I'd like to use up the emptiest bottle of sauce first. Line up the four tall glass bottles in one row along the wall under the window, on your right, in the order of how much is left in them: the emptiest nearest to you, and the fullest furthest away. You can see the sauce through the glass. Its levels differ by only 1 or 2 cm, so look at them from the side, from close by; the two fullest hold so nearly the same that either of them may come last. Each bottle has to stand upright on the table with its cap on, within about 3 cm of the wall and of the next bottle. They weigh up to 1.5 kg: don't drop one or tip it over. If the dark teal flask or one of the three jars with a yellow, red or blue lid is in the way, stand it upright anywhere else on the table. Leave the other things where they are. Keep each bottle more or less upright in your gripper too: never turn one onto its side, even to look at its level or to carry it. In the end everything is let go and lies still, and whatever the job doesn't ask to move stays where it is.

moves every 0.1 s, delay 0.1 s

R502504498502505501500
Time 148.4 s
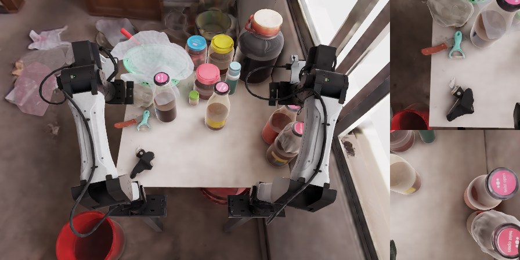C561 R577651368504586551600497498098 L442653368499587549600501502098

R504507497503510503500
R506512494505518502500
R509512492508523500500
R512513491510528498500
R513512493512531497500
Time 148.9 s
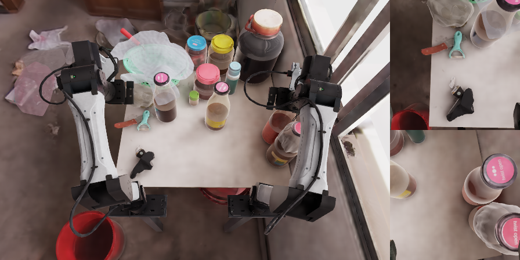C561 R579659365512585552598499480098 L442653368499587549600501502098

R516511495512533496500
R518511496512534495500
R519511495512535494500
R520512494512536494500
R520511492512536493500
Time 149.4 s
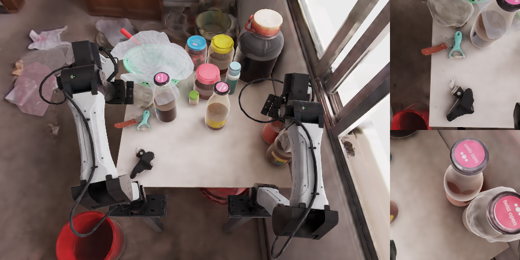C561 R582667362535579551584497447098 L442653368499587549600501502098

R521511490512537492500
R521511489511536491500
R521511488510537490500
R521512487509536489500
R519514486507535489500
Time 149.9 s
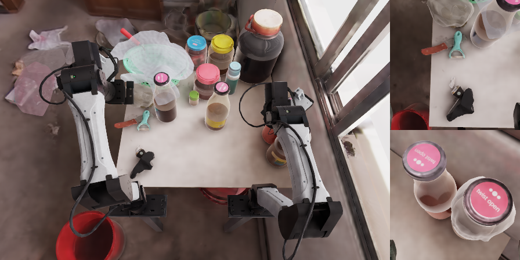C561 R586674360557572541560498420098 L442653368499587549600501502098

R517511484505530490500
R515507485504525490500
R512503486503518491500
R510502487501514492500
R507499488500509494500
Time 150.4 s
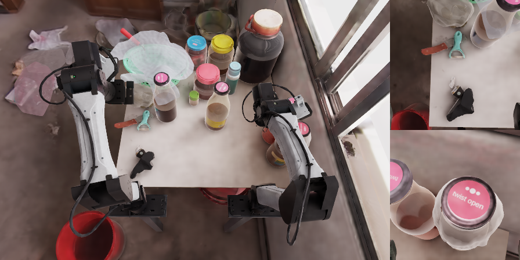C561 R590679359571565525533501405098 L442653368499587549600501502098

R506498490498505495500
R505497491498503495500
R504497492497501495500
R504497492496501495500
R504498492496501495500
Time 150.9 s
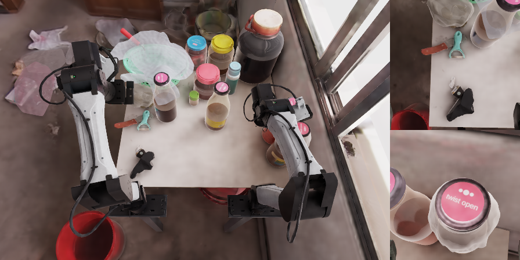C561 R591679358573564523527503404098 L442653368499587549600501502098

R503498493497501496500
R502499495497500497500
R501499497
hold
hold
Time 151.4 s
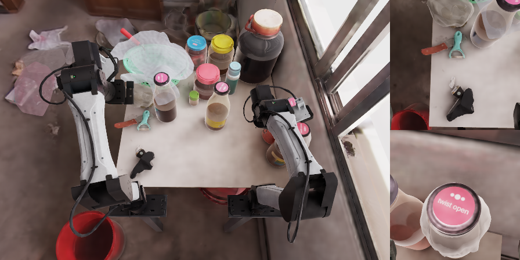C561 R592678356576561520527499404098 L442653368499587549600501502098

hold
hold
R508513503
R517525506
R527535510
R532535516505499502500
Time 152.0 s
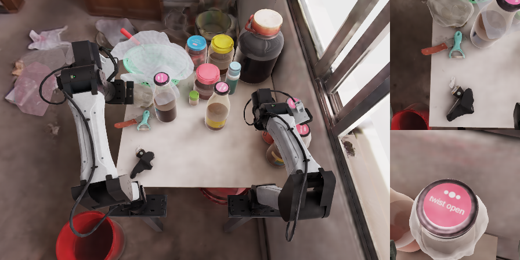C561 R596686354578561515525492403098 L442653368499587549600501502098

R530530522507497502500
R527524526509496502500
R521516526508495502500
R517512523507495502500
R509506520506495502486
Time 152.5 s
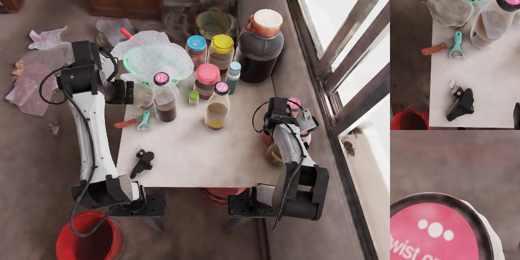C561 R607698357578561515524493403098 L442653368499587549600501502098

R505501517506496502486
R501499514505497502493
R501500510504498502500
R501500509504498502500
R501500509504499502500
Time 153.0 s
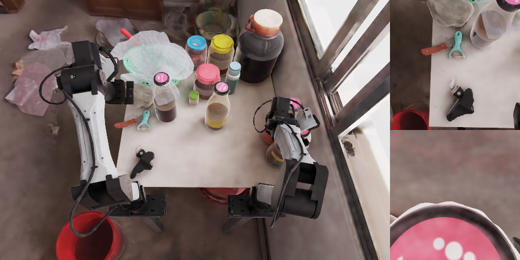C561 R608698359577561518527495404085 L442653368499587549600501502098

R501500507504499502460
R500500505502499502460
R500499503502500501460
R500499502502500501460
R500499502502500501460
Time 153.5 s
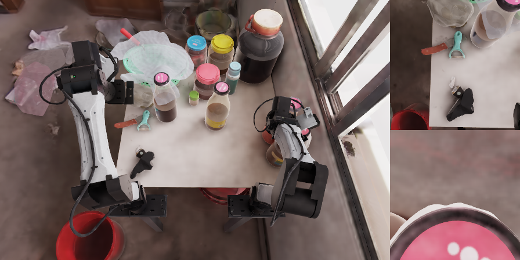C561 R608698361576562520528497404064 L442653368499587549600501502098

R500499502501500501460
R506483506507503495490
R513467511513505490490
R514456512515506488490
R516446513518507486490
R505446508513505490490
R494445504508503494490
R483443499505501497490
R476443496503500498490
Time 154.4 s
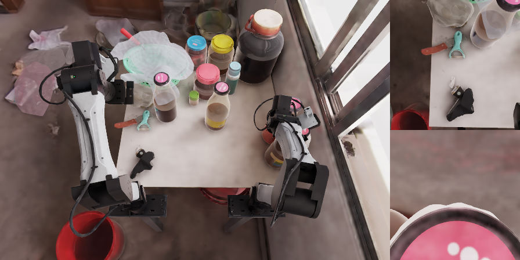C561 R606697359573566518528495404064 L442653368499587549600501502098

R486445498507502494490
R500447500510505490490
R512450502513506487490
R516449505513506484490
R517448507513505484490
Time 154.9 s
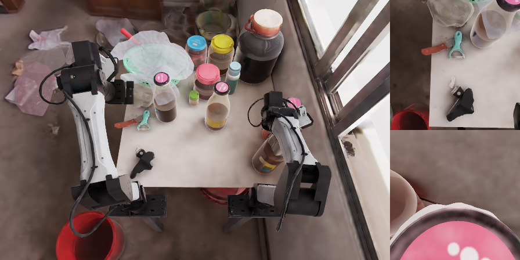C561 R597696357565574515532490406064 L442653368499587549600501502098

R516448508514504484490
R517450507513505484490
R517458505511505484490
R517469503507505485490
R515481499503505487490
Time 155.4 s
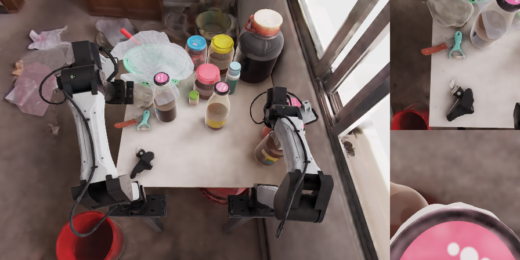C561 R598686359568570522530500405064 L442653368499587549600501502098

R512488497500504489490
R510491498500503491490
R508492499500502492490
R507493500500502494490
R505495500501502495490
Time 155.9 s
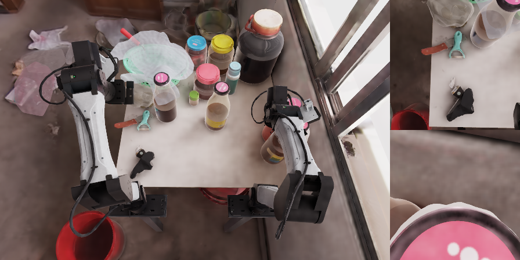C561 R600684358573565520528498404064 L442653368499587549600501502098

R504497501501501496490
R502498501
hold
hold
hold
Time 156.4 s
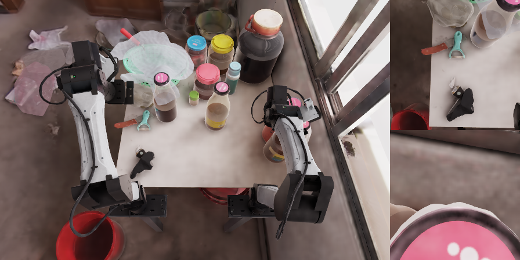C561 R600683359575563521528499404064 L442653368499587549600501502098

R501501498
R501501498
R501501498
R498497501500497500490
R494494505501493500490
R486487509503486500490
R479481512504481501490
R470477517505475502490
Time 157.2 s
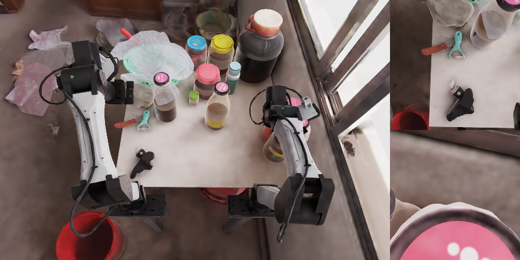C561 R598680360574561528537498407064 L442653368499587549600501502098

R463477521504471503490
R456482527501471504490
R452484531499472504490
R449484544500476505490
R448482556502480505490
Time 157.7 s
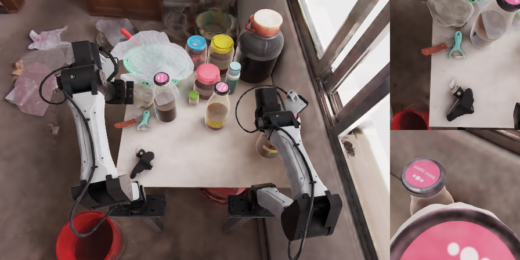C561 R584675365563561548564493424064 L442653368499587549600501502098

R456483573504486506490
R464483584507490507490
R483482592509495508490
R497480596511497508490
R514481593511499507490
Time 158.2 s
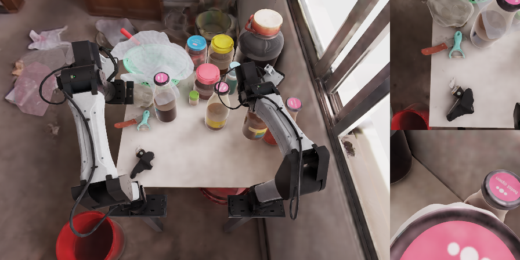C561 R572674393558563552571492430064 L442653368499587549600501502098

R528482589510501506490
R539486581508501504490
R544489576506501504490
R543494569506501504490
R540496565506501504490
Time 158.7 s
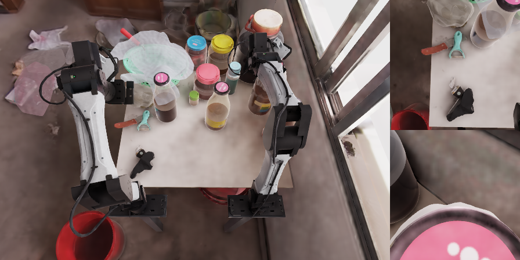C561 R589676424564562545563492422064 L442653368499587549600501502098

R532498556506500505490
R527499549506499505490
R519501537506497505490
R513503530506496506490
R506505522506495506490
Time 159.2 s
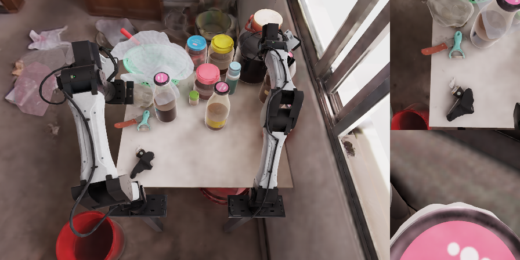C561 R602685439568562539556491418064 L442653368499587549600501502098

R503506520507495505490
R498506519509494505490
R498506518510494505490
R497507518511494505490
R497505517510494505490
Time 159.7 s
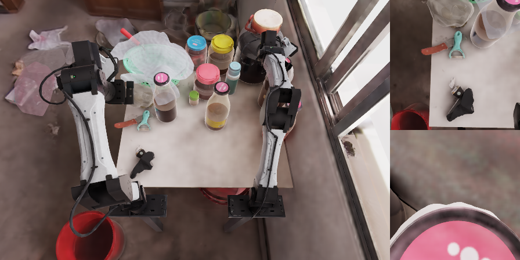C561 R604697441568563537556488418064 L442653368499587549600501502098

R496503515510494505490
R495509512507494507490
R493513507503493508490
R491518502498492509490
R490518502498492509490
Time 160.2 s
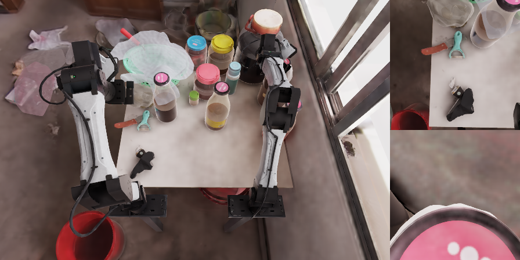C561 R605698444570559541555493417064 L442653368499587549600501502098

R489517501497492510490
R489517501497492510490
R489517501497492510490
R489517501497492510490
R489517501497492510490
R489517501497492510490
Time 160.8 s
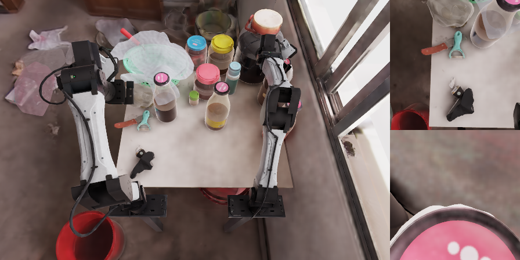C561 R605698444570558541555493416064 L442653368499587549600501502098

R488517502497492510490
R487516502496492509490
R486516503496492509490
R487516503496493508490
R487515502496494507490
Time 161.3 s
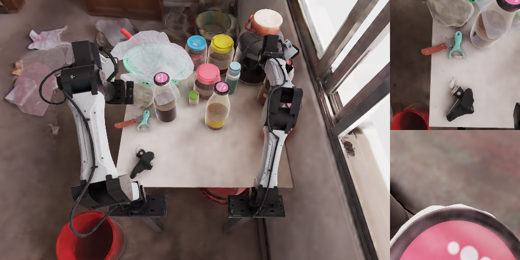C561 R607698444568560542555495417064 L442653368499587549600501502098

R487515502496494507490
R487515502496494506490
R488514501496495506490
R488513501497496505490
R490513501497496505490
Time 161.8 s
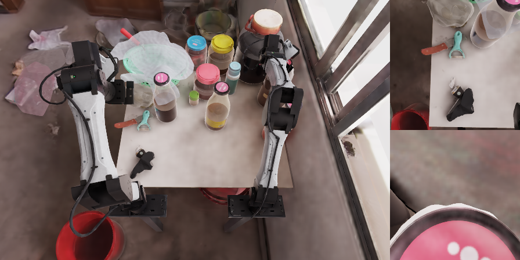C561 R606698444566562543557496418064 L442653368499587549600501502098

R491513501497497504490
R492513501497498503490
R494512501498498502490
R495511501
R495510501
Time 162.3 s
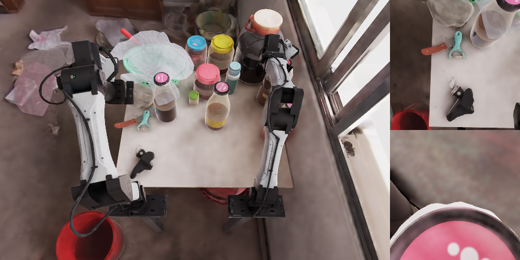C561 R605698444564563544559497419064 L442653368499587549600501502098

R495511500
R496511500498499501536
R496511500498499501536
R497510499498500501530
R511501497500505497500
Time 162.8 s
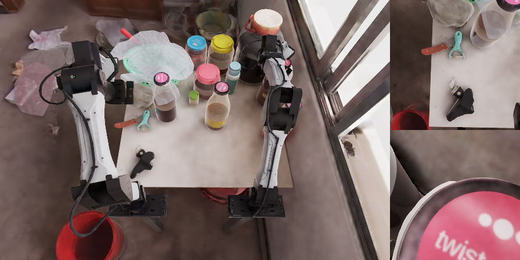C561 R599702444557568546565497424098 L442653368499587549600501502098

R520497497502507495500
R519497498502507496500
R516497499502506496500
R507480495505506495500
R496461492508505495500
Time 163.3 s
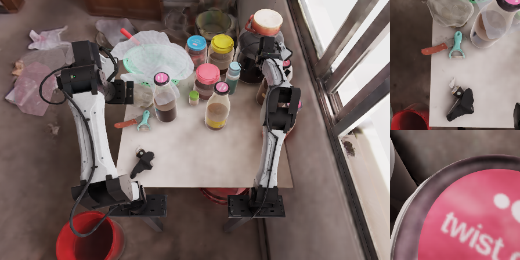C561 R601704444560567543562495422098 L442653368499587549600501502098

R475447482507504496500
R460435471507503497500
R454429462506504498500
R458432455505505498500
R478447439503510499500
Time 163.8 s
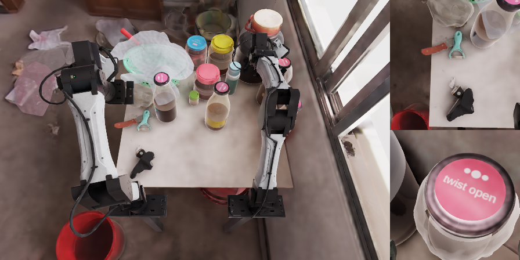C561 R588688436563563545560498420098 L442653368499587549600501502098

R493462424501513499500
R502475413500515499500
R504480411501515498500
R504484414502514498500
R502489419503513498500
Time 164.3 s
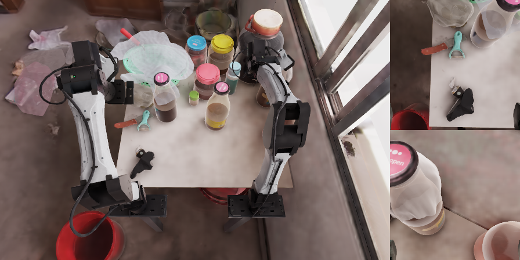C561 R588682409569564534547496412098 L442653368499587549600501502098

R501491433503511498500
R501492445503509498500
R501492461502506498500
R501493470502504498500
R500492480501503498500
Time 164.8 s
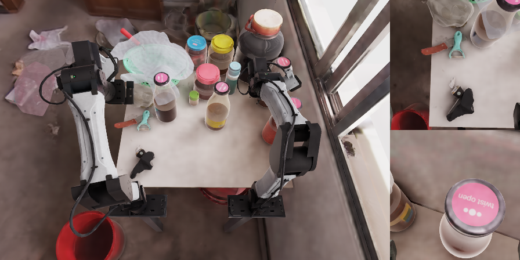C561 R590682387573563527536499407098 L442653368499587549600501502098

R499491485
R499490489
R499490491
R499490491
R499490491
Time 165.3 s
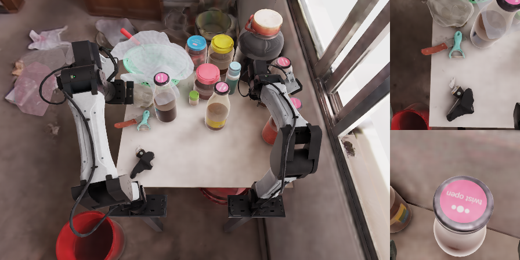C561 R590682386573563526534499406098 L442653368499587549600501502098

R499491492
R500494494
R500498496
R500502499
R500502500
